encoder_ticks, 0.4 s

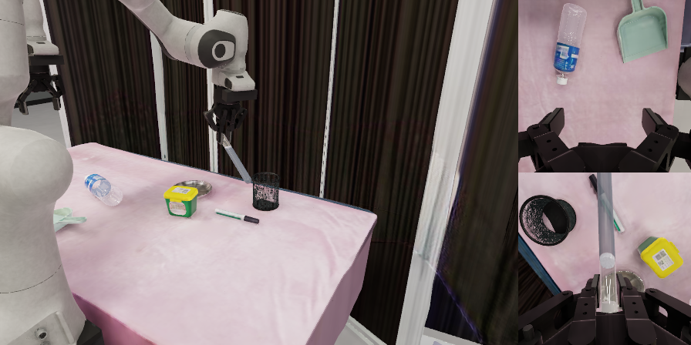R joints 11 9 -10 -117 12 127 61, 584 -206 228, 3 14 -99, -93 37 3, 18. L joints 1 -40 1 -154 1 111 45, 321 263 295, -4 0 -100, -100 -4 4, 85. Camera -195 -852 521, 77 52 -37, 56 -83 0
2174,2153,1939,718,2186,3494,2747,18,2060,1590,2059,296,2055,3315,2556,85

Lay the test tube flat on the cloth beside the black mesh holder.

2201,2122,1930,618,2055,3539,2860,0,2060,1590,2059,296,2055,3315,2556,85
